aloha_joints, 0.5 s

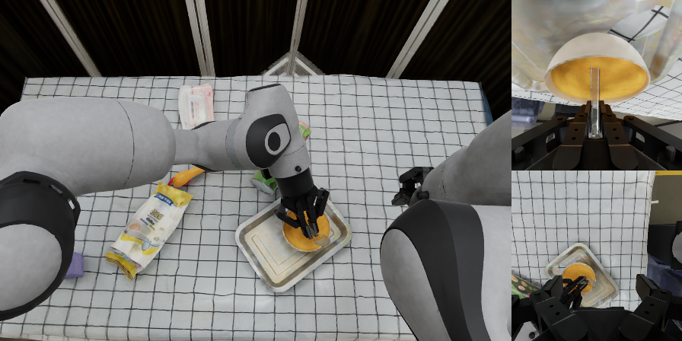R joints 0 -40 -1 -153 -1 112 45, 333 -263 312, -1 0 -100, -100 1 1, 85. L joints 8 49 -45 -104 -9 115 -100, 384 -157 85, -67 -34 -66, 45 -89 0, 9. Camera 219 -26 830, 38 -1 -93, 1 -100 2
[0.141, 0.862, -0.791, -1.808, -0.155, 2.008, -1.743, 0.10, -0.008, -0.692, -0.016, -2.662, -0.019, 1.960, 0.778, 1.00]

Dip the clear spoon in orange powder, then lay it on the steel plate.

[0.262, 0.611, -0.840, -1.889, -0.179, 1.914, -1.733, 0.09, -0.008, -0.692, -0.016, -2.662, -0.019, 1.960, 0.778, 1.00]
